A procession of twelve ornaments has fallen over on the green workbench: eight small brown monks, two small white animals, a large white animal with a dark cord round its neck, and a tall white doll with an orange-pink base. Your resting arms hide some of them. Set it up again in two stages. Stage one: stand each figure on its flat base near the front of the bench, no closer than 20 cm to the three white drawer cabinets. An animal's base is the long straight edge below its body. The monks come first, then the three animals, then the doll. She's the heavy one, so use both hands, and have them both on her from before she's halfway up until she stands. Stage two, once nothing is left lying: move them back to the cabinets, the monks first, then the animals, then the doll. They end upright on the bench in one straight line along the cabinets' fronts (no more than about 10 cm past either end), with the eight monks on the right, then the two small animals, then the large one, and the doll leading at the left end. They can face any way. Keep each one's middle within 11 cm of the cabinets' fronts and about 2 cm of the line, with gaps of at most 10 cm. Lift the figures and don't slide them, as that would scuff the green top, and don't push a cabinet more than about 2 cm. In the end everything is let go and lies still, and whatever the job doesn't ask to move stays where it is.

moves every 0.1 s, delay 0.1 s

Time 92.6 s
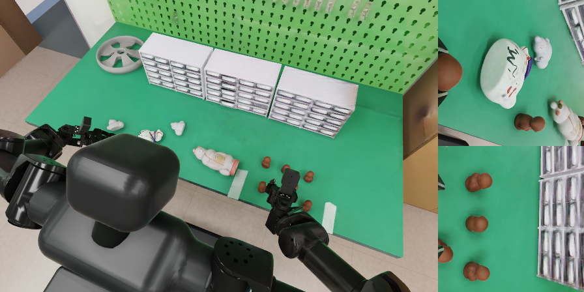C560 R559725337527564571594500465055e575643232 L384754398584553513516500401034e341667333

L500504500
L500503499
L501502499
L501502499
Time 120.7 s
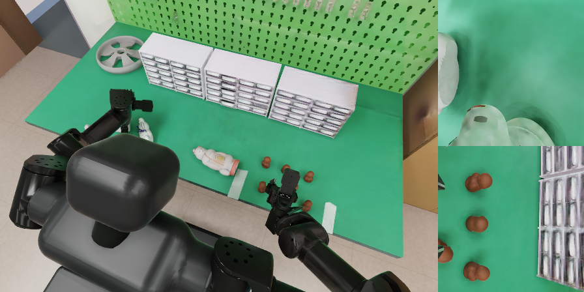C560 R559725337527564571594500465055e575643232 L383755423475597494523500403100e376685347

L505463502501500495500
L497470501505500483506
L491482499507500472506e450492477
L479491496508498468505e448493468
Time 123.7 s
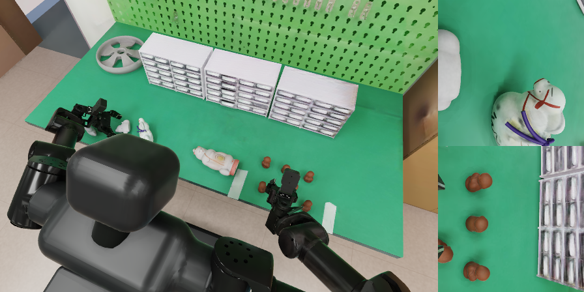C560 R559725337527564571594500465055e575643232 L385759423572569513518500402106e367683345

L507500506e506491512
L507495506501499496500
L502496504501500498460
L500499502500500499460
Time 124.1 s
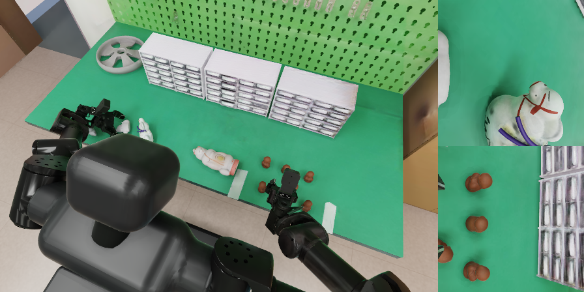C560 R559725337527564571594500465055e575643232 L387759424573567514519500402099e370681349

L500501501500500499460
L499501501500501500460
L499501500500501500460
L499500500500501500460
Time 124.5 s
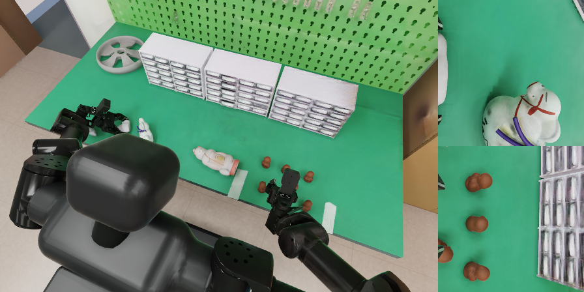C560 R559725337527564571594500465055e575643232 L387759424573567514519500402080e370681349

L499492501
L498488502
L499487502
L500486501e476524462
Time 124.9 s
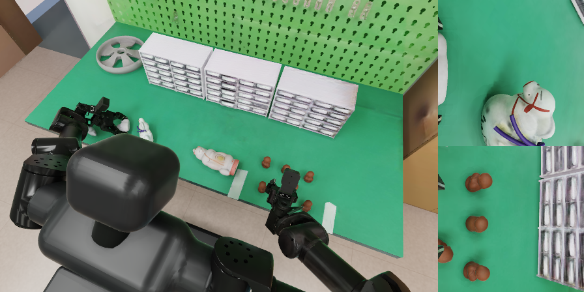C560 R559725337527564571594500465055e575643232 L387757423573567511516499401080e369677350

L501482502e473533452
L513475507502498495490e477546445
L523474509503500492490e488561441
L523477510504500493490e499571442
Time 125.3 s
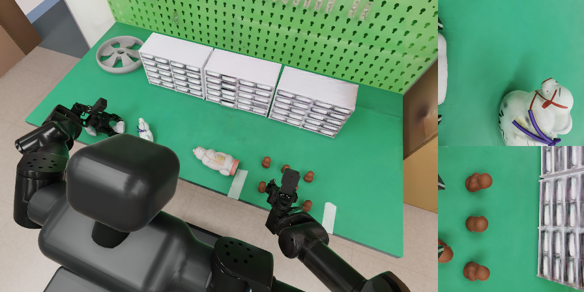C560 R559725337527564571594500465055e575643232 L383757421569571510517497402080e362669352

L517480512505499494490e508574445
L511482513505498495490e517574452
L506484513504497495490e525570460
L502487512504497496490e529563468
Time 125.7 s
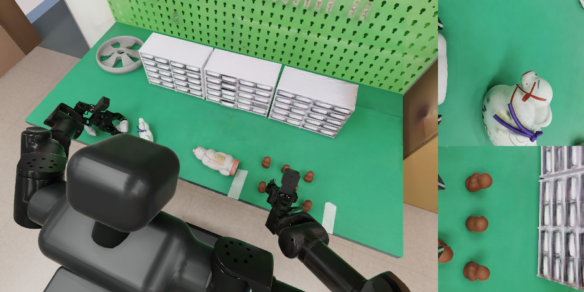C560 R559725337527564571594500465055e575643232 L387755421571570510515498401080e356673345

L501489510503497496490e531554476
L502491509502496496490e531544483
L501493508502496496490e527533489
L501493507502496496490e520522494
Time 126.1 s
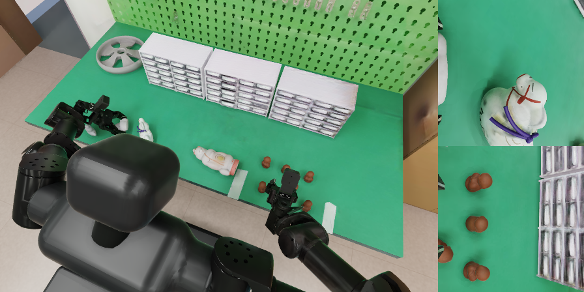C560 R559725337527564571594500465055e575643232 L386754423571570510515499401080e359682340

L503493506502496495490e512512497
L501498501e508507499
Le508505500
Le508505501
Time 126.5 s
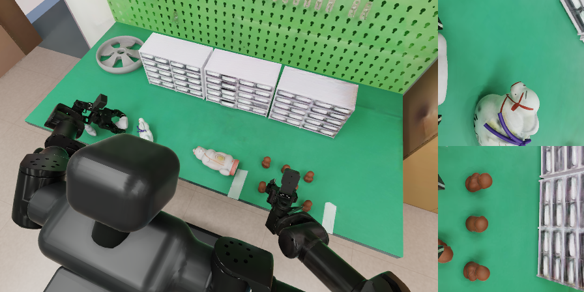C560 R559725337527564571594500465055e575643232 L387752424573567514519500402080e361685338

Le508505501
Le508505501
Le508505501
Le508505501
Le508505501
L500497501506504502490
L500493502512508504490
L496490504520513508490
L494488505527516511490
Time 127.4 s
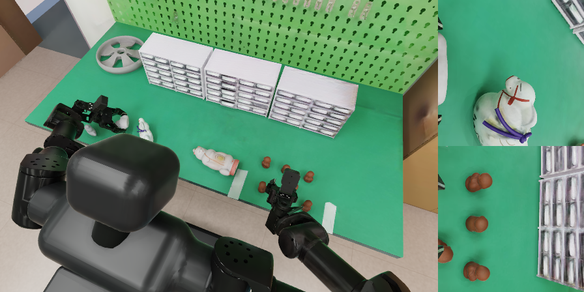C560 R559725337527564571594500465055e575643232 L388749425571568518506519402080e359683339

L492490503527517512490
L493493501525518513490
L493496501520515512490
L493498500517513512490
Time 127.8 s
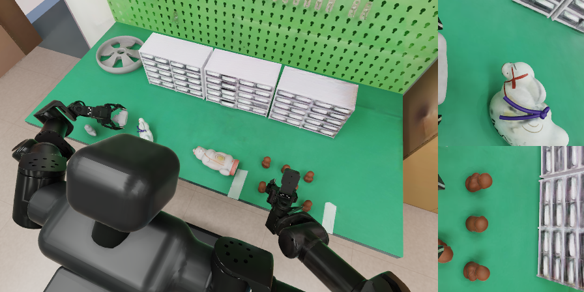C560 R559725337527564571594500465055e575643232 L387745428566569529480554418080e353673341

L493499501514512511490
L494500498512512510490
L495500500511510509490
L494501498510509510490
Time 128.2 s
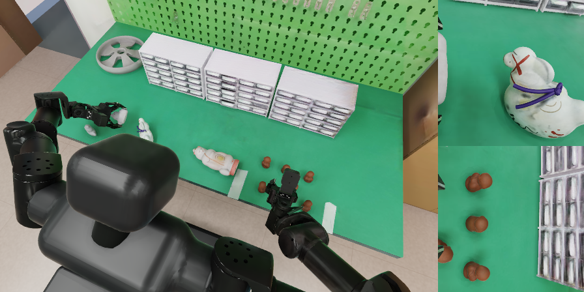C560 R559725337527564571594500465055e575643232 L386744429563570534462566435080e351659348

L495500499511509510490
L495501498510510510490
L495501499511511511490
L496501501513511511490
